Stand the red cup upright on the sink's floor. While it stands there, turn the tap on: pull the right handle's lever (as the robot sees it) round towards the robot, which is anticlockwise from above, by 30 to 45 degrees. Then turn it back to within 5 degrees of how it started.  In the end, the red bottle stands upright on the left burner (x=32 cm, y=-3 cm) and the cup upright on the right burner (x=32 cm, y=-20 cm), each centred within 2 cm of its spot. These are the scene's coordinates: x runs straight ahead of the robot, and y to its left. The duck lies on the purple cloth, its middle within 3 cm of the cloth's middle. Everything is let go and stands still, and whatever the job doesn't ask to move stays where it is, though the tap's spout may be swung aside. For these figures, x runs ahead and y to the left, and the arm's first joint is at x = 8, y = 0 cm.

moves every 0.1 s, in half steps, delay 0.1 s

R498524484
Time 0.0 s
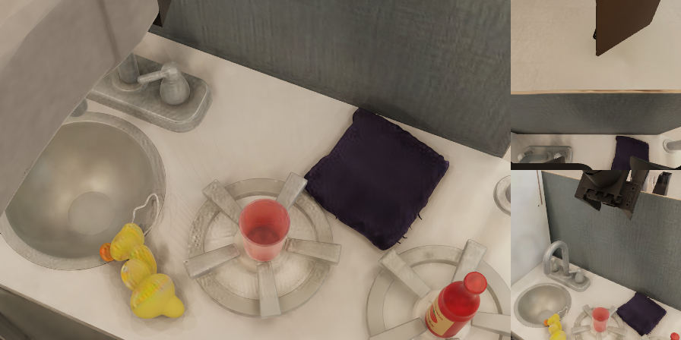C564 R506597341532565569592498460075

R494550465
R490574450496500501500
R495566459494500503500
R496564465494500503500
R496566465
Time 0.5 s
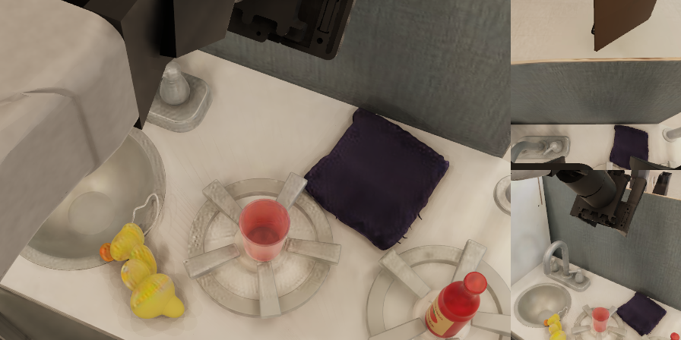C564 R505605335532566568591498459074

R492582451
R493564461
R494562465496496501500
R494564467
R492582453496496501500
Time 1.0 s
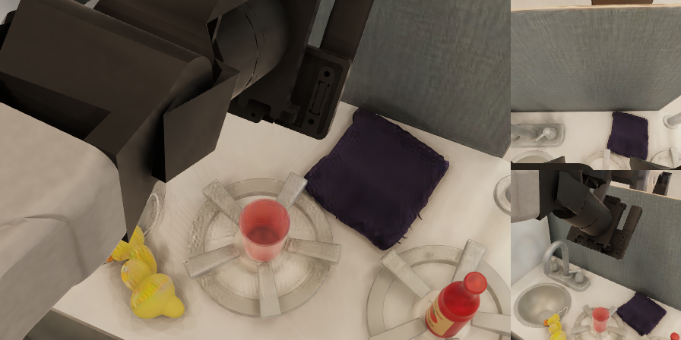C564 R504615328532567567591498458074

R491568463494498503500
R490566464496496503500
R492566465
R490580452496498503500
R489568460494496503500
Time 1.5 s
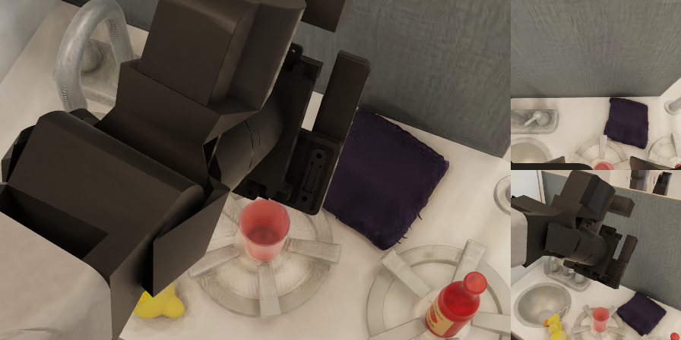C564 R504627319533567567591498458074

R488558470496496503500
R491548475
R491550475
R491548475496496503500
R491544479496496503500
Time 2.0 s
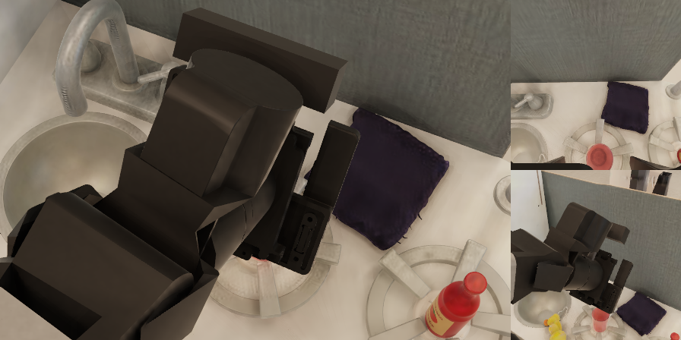C564 R503635314533568566591498458074

R492538483496496503500
R490536483496496503500
R490534483496496503500
R490536483496498503500
R490536483496498503500
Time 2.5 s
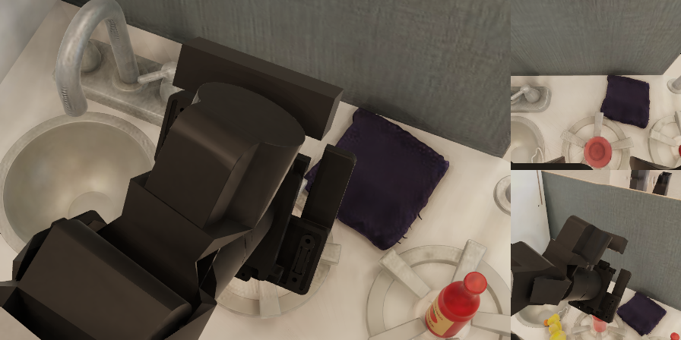C564 R502639311532568566591497459074

R492532485495498505500
R492528487495498505500
R491524491496498503500
R491524493496498503500
R491524491496498503500
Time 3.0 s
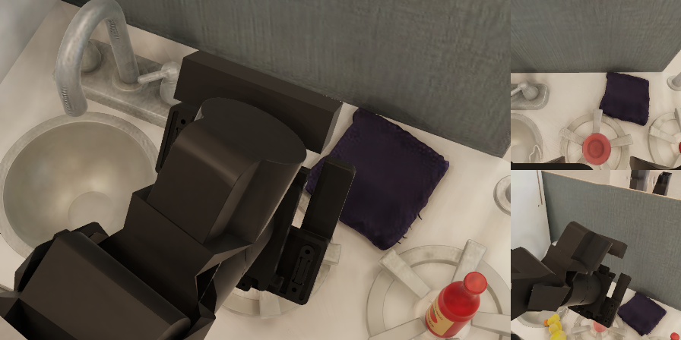C564 R502641310532568566591497458074

R491524491495498505500
R491520491495498505500
R495512495
R496506498
R498504498
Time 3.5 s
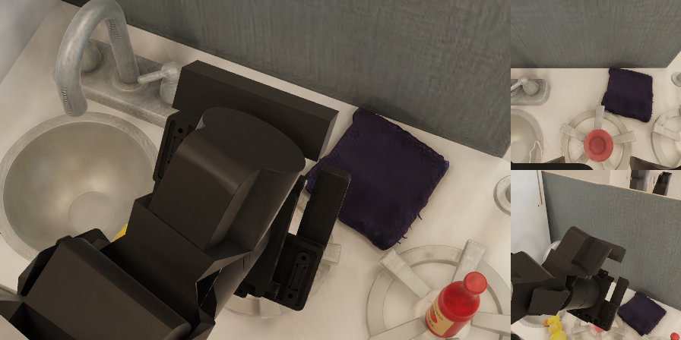C564 R501643309530569565591498459074

R498504498
hold
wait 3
R505518507502500500493
R510532515502500498493
R512534520504500497495
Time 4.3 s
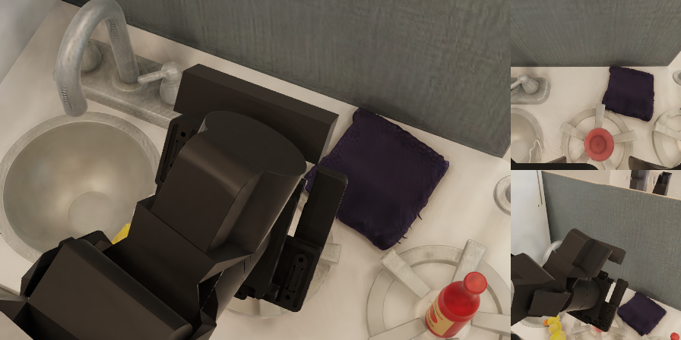C564 R501644309530570565591498460071

R515526524507500495500
R520510531509500493500
R522500533511500491500
R520498531511500491500
R515500526511500491500
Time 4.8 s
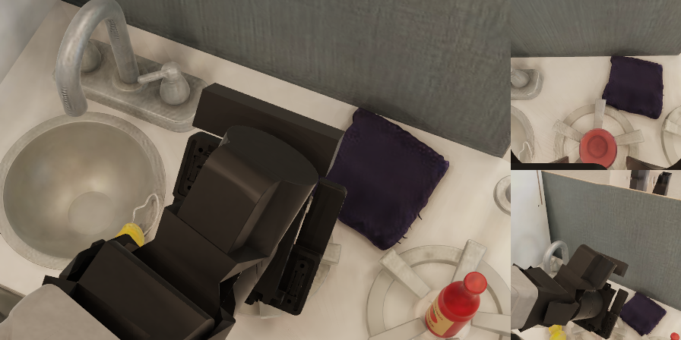C564 R502653310528572563591500459066

R513502524509500493500
R511502524507500495500
R511502524507500495500
R510496519507500495500
R508494515507502495500
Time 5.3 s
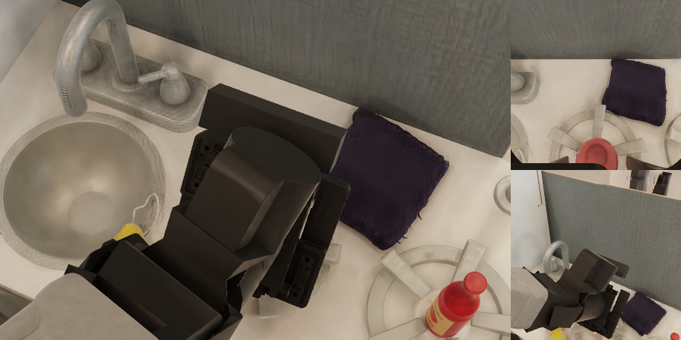C564 R504655313529571565592499460066

R506490513507502495500
R505492511504502497500
R503494508
R503494506
R505494507502502498493
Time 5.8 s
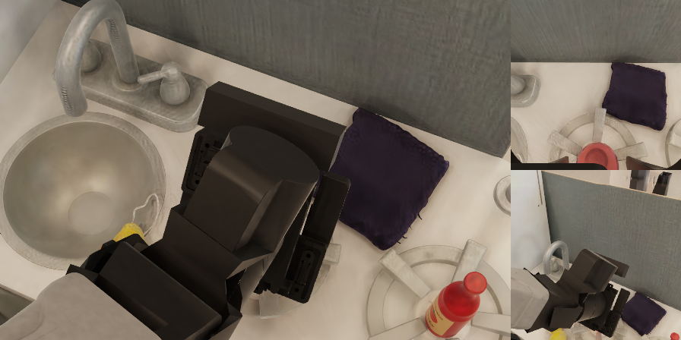C564 R504655314529569566592499460066

R503496504502502498493
R504496502500502498487
R502498502500500500487
R502498500500500500487
R502498500500500500487
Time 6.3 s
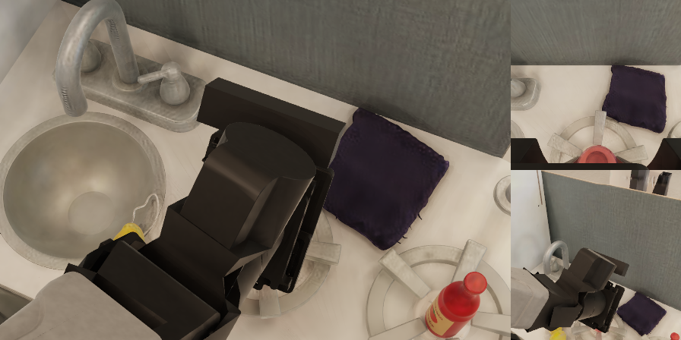C564 R504655315530568566592498460041

R502498500500500500487
R502498500500500500487
R502498500500500500487
R500498500500500500493
R500498500500500500493
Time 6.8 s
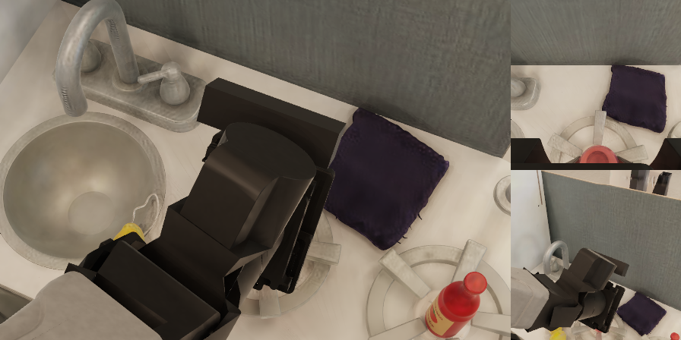C564 R504655315530568566592498460037

R500498500500500500493
hold
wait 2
R500484502
R498468504
R494430501
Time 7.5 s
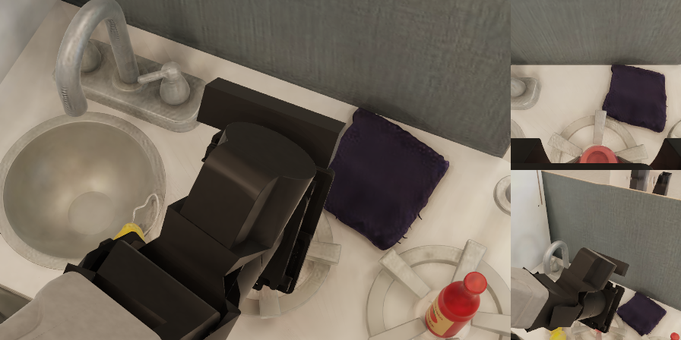C564 R504654315530568566592498460037

R486402496500504500490
R456426500498510504490
R425472500493516507490
R410520492484522512490
R419538486482532512490
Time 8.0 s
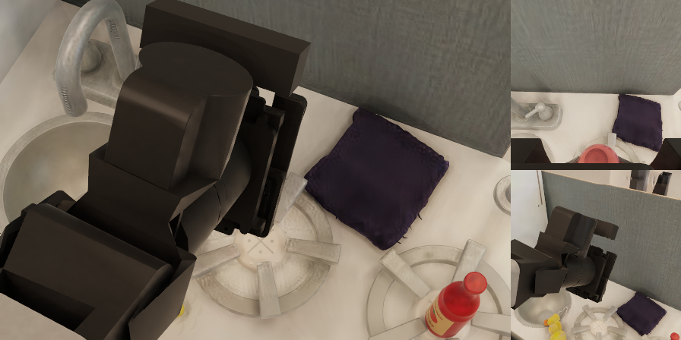C564 R500636320532561572592497461037

R435528490487542506490
R444518499494544503490
R446508509500546500490
R448500515504546499490
R447496519506544499490
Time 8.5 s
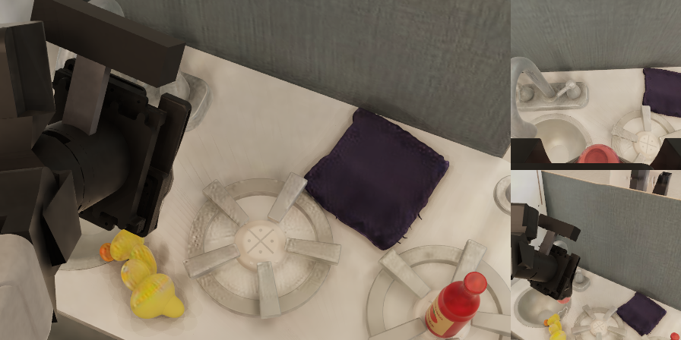C564 R478642321536570561588496453037

R447504521508542499490
R445514521508542499490
R447522517508538499490
R466542516508530501490
R484558514510524501490
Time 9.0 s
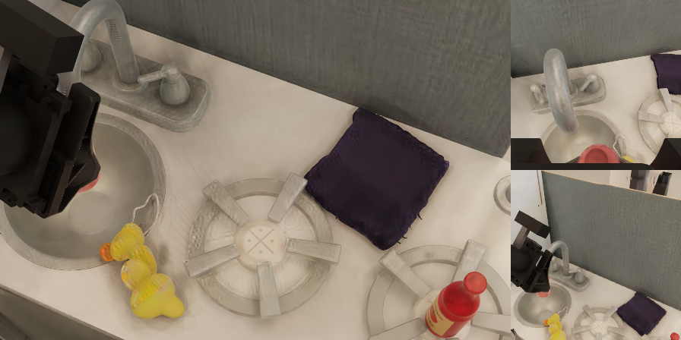C564 R465644325547570555580494440037

R494568513508518501490
R496554512508512501490
R497548510508508501490
R496540512510504503490
R499544510508502501490
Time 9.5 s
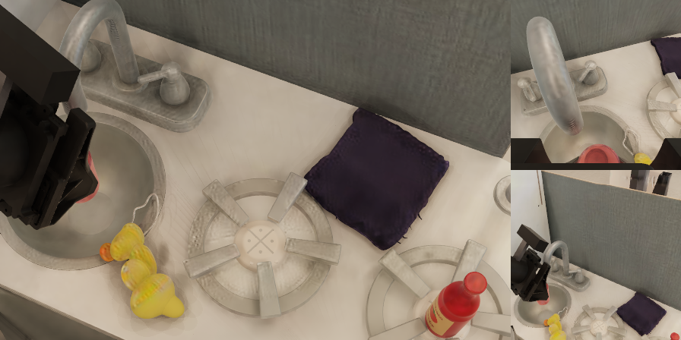C564 R463655327553568550573494432037

R501542504
R501534504
R501528506
R501526504
R504526502
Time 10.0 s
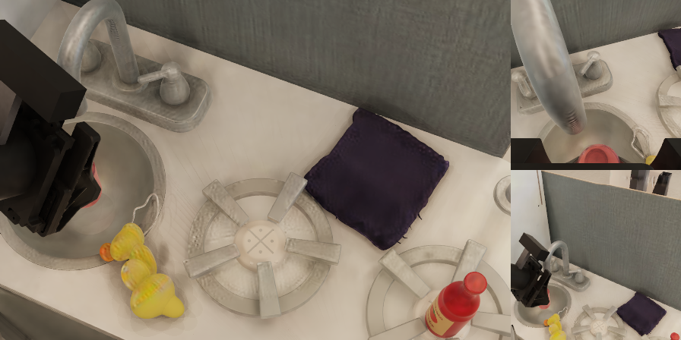C564 R462661328552568552573496431037

R506528499
R506526497
R506520497
R506512497
R507508495
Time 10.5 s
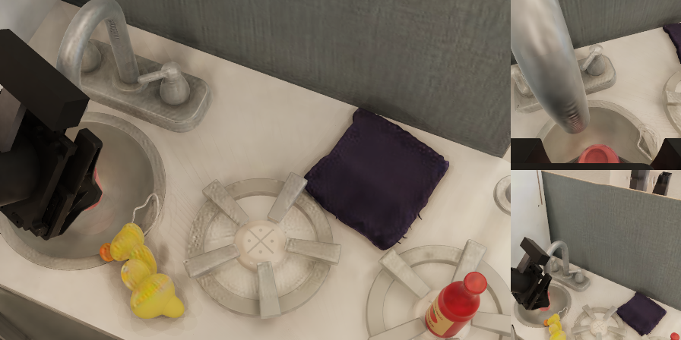C564 R462664329552568552573497431037

R507510493
R507510493
R507508493
R505504495
hold
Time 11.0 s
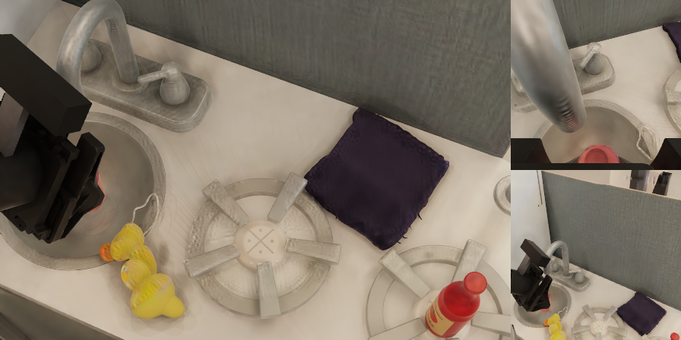C564 R462665328552567552573497431037

hold
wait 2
R498512504
R495522505
R495528507
R493520509
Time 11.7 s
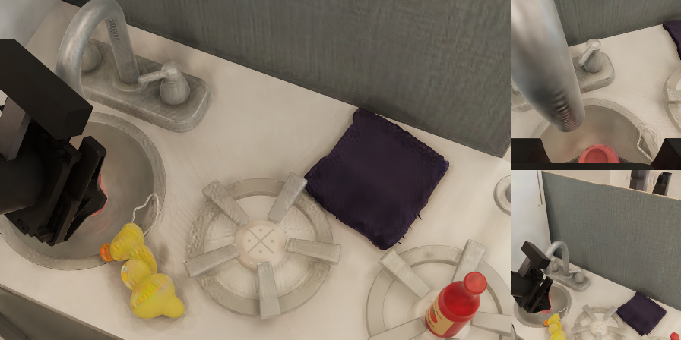C564 R463667328553567552572496431037

R493514509
R493514509
R495516507
R497518506
R498516504
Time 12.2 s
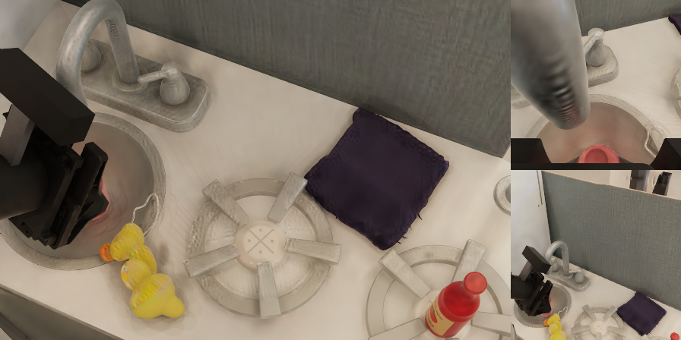C564 R462671329553567552572496431037

R498510504
R498504504
R498502504
hold
R498502502500500502519
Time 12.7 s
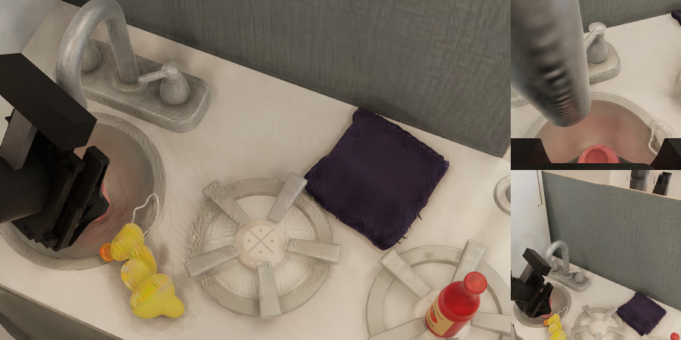C564 R462673330553567552572497431037

R498502500500500500519
R498502500500500500515
hold
hold
hold
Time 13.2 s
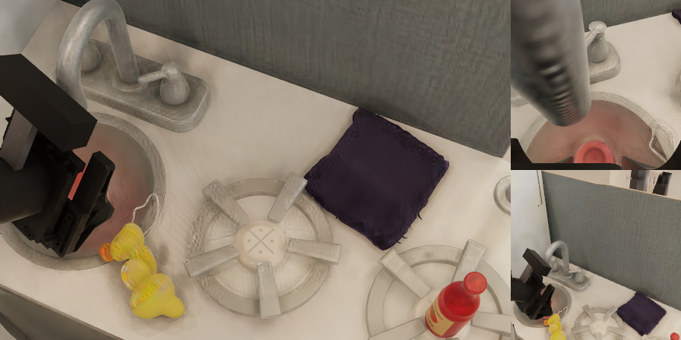C564 R462673330553567552572497431055

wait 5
R496458485503502506500
R492416469509504511500
R511398461517506522493
R532408458520510531493
R557444453514512532487
R560466457510510534487
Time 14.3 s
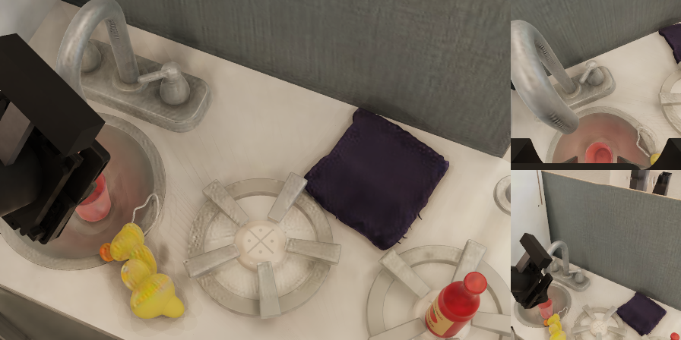C564 R463656328546564561568518429044

R543480479512504536487
R529486498515500536500
R511496522517496539500
R501496540523494539500
R492494560531494542500
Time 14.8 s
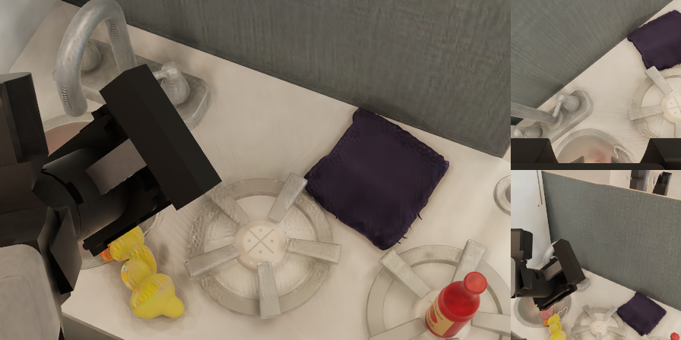C564 R475652326541566563552540425030

R491490569535494543500
R489486571537494541500
R487476569538496537500
R486470565538496533500
R484470548531496524500
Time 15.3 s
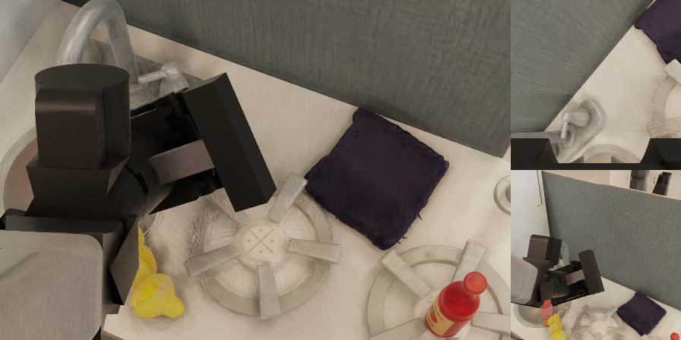C564 R478654335529565570538560429030

R489474539526496519500
R490478531522498519500
R496484528518500518500
R495486526516500516500
R495484526516498516500
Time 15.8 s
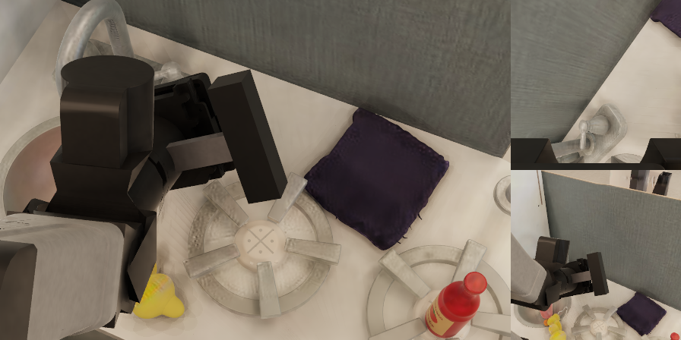C564 R478652341524559577530571436030

R497484526518498516500
R497482522516500514500
R494482517513498510500
R492482513511496507500
R493486507507496505500
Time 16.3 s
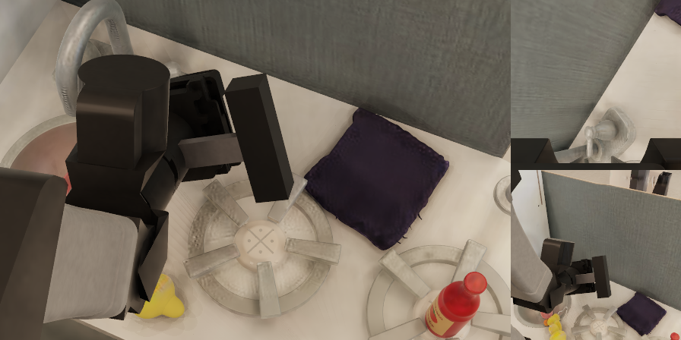C564 R478652345522556580524576440030

R493490505505496505500
R494492503503498504500
R496492503
R498496502
R498496502
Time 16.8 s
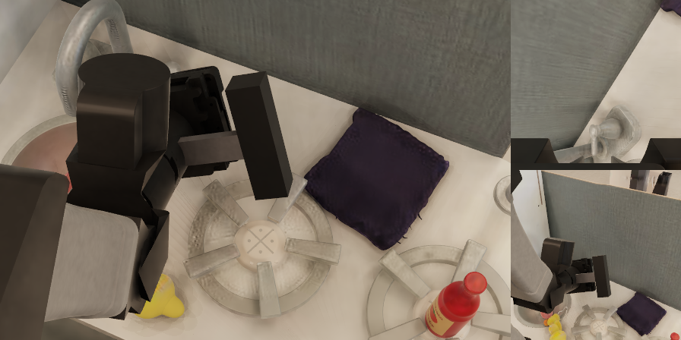C564 R477651345520555581523578441030

R500496502
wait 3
R498496514
R496496528502500498500
R495500536
R497506538
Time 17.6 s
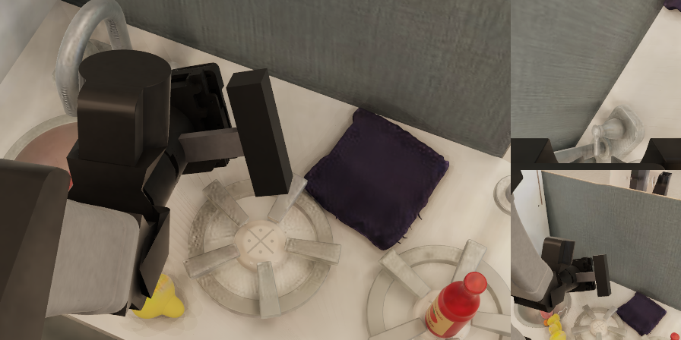C564 R477651346520555581523578442030

R498508532
R498510530
R499510526
R501510522
R504510515
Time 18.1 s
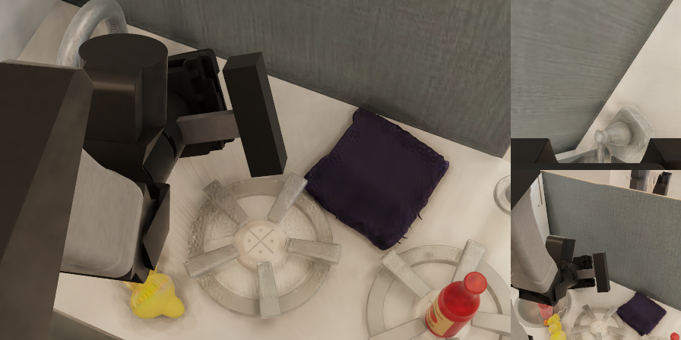C564 R476653351518555581523578442030

R505508509
R505504507502502496491
R505504505502502496491
R504508502501502496492
R502508500
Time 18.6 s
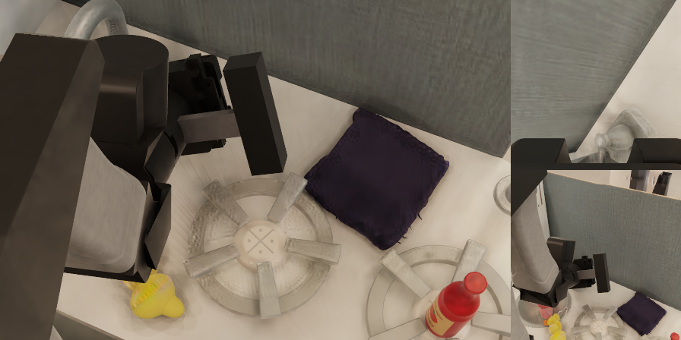C564 R476654352519554582523579443018

R502510498
R504506499
R502510496
R501508496
R501508496
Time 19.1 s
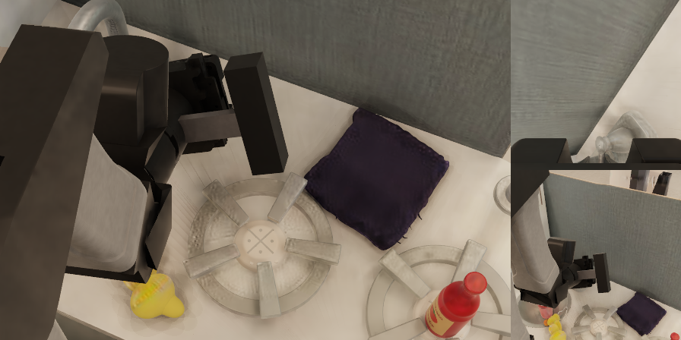C564 R477654353520552583523580444017

R499506496496498499483
R499506496498498500483
R498500500500498500494
R496500499500498500494
R496502499498498502494
R499502496498482500494
R499500494498466500494
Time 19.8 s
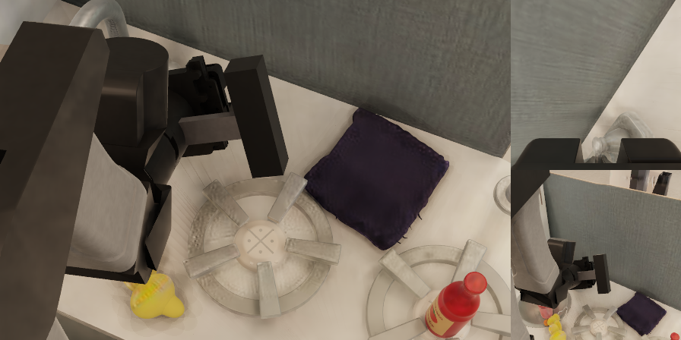C564 R477655352521553582523579443006

R495500491498452500494
R493500491498444498494
R493500491498442500494
R493500491500442500494
R493500491500440500494
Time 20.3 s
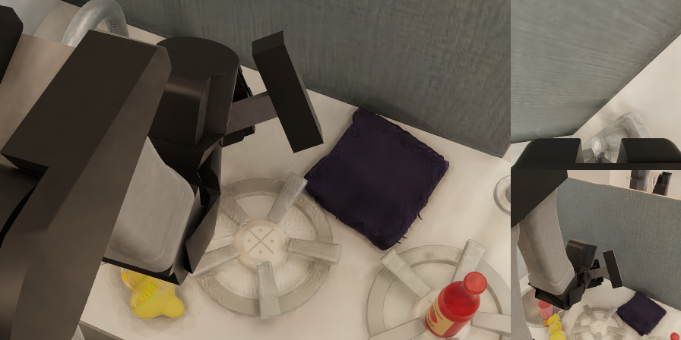C564 R477655351498553585538579452006

R495500491500440500494
R497500490498440498494
R499500490499440496494
R497500492501456496494
R497500494500472498494
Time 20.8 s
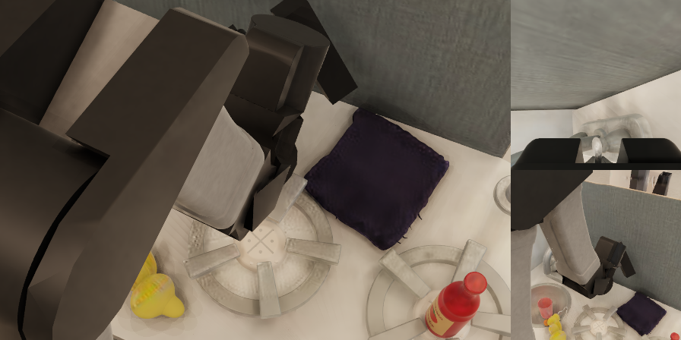C564 R478655350469553579551579466006

R497498496500486498494
R497498496500490498494
R496498498500492500494
R496498498500494500494
R496498498
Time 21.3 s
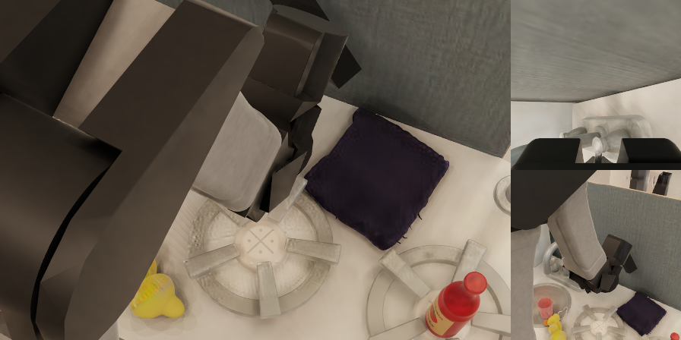C564 R478655349464554576555578470006

R496498498
R496498498
R496498498
R496498498
R496498498
